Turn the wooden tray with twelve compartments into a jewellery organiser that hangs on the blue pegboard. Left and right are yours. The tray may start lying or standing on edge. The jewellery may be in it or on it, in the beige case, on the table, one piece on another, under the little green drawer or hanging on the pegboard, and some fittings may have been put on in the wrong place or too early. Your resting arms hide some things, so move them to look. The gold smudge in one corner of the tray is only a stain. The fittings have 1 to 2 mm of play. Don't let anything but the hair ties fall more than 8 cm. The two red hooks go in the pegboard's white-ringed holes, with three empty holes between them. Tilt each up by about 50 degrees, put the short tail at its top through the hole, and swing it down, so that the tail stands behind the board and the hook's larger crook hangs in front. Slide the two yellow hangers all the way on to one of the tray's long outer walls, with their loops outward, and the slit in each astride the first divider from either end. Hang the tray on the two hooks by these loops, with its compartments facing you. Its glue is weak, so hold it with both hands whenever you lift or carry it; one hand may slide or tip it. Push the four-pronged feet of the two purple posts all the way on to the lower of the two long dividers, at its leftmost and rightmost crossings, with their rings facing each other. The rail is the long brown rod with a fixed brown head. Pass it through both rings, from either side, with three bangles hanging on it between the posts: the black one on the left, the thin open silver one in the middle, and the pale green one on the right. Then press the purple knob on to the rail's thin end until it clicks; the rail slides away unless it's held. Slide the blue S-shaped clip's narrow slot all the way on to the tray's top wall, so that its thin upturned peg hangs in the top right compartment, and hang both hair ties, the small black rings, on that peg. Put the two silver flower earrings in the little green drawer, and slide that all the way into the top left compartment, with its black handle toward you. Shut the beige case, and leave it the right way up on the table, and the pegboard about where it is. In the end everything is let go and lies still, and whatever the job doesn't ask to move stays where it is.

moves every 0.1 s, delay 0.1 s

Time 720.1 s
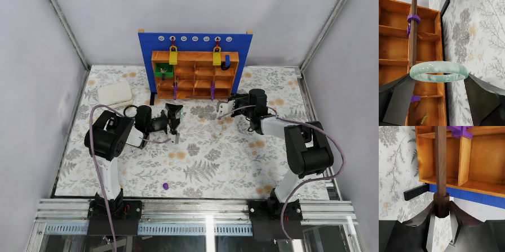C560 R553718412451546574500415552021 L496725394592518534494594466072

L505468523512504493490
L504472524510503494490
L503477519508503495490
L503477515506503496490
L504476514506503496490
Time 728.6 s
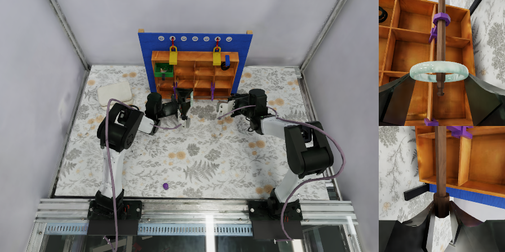C560 R553718412451546574500415552021 L508716411593508536501597476072

L516503497
L516502497
L516502497
L515502497
L515502497
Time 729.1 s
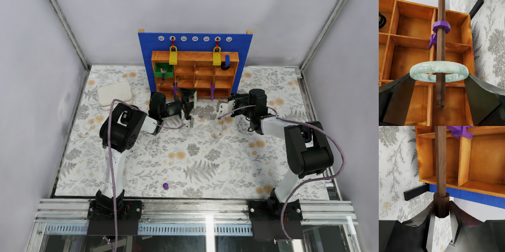C560 R553718412451546574500415552021 L512716411593508536501597476072

L515503497
L515503496
L516502496
L516502496
L516501497
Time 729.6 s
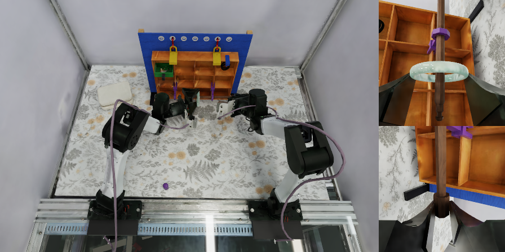C560 R553718412451546574500415552021 L515717411593509536500597476072

L515502497
L512505498
L509508499
L507509499
L507509499
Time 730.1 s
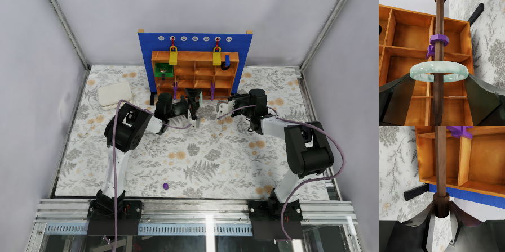C560 R553718412451546574500415552021 L518719411593509536500597475072

L506507500
L507505500
L506502500
L506498498
L505495498502501498490
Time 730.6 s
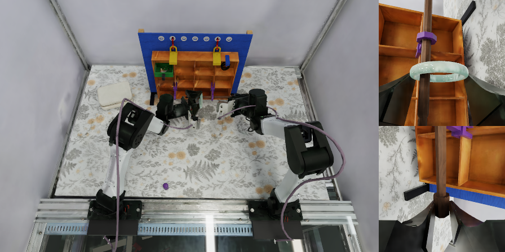C560 R553718412451546574500415552021 L518723412593511536499596473072

L505494498503501498490
L505494498503501498490
L505494498503501498490
L505494498503501498490
L505493498503501498490
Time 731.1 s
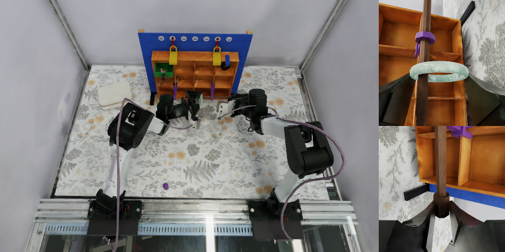C560 R553718412451546574500415552021 L518723412593511536500596473072

L505493498503501498490
L505493498503501499490
L505493498503501499490
L505494498503501499490
L505494498503501499490
L505494498503501499490
L505494498503501499490
L505494498503501499490
L505494498503501499490
L505494498503501499490
L504496498
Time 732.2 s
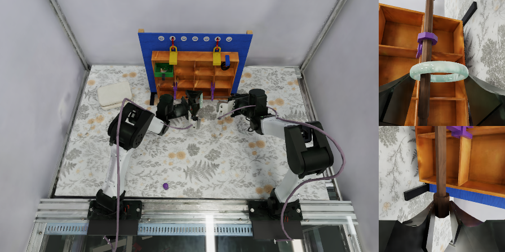C560 R553718412451546574500415552021 L519722412593509536500597474072

L502498499
L501499499
hold
hold
hold
L500501500500500500514
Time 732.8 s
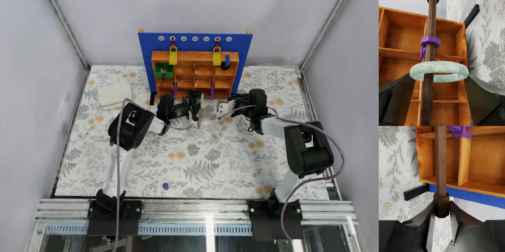C560 R553718412451546574500415552021 L519721412593508535501597475072

L500501500500500500514
L500501500500500500512
hold
hold
hold
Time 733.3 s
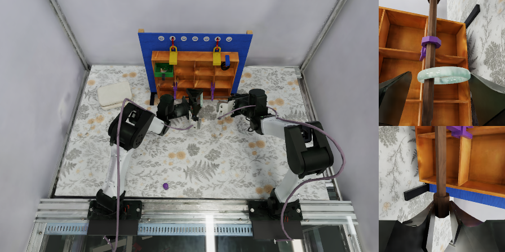C560 R553718412451546574500415552021 L519721412593508535501597476085

hold
L494501492
L487501485
L478501474
L470498466
L468486466
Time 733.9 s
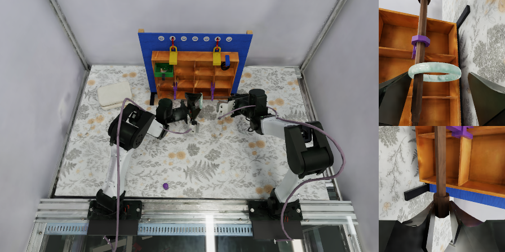C560 R553718412451546574499415552020 L516724406593509536500597475085

L463477464497499501507
L458466466495497502507
L462468474489494504505
L469481481484492507500
L477510487476491510500
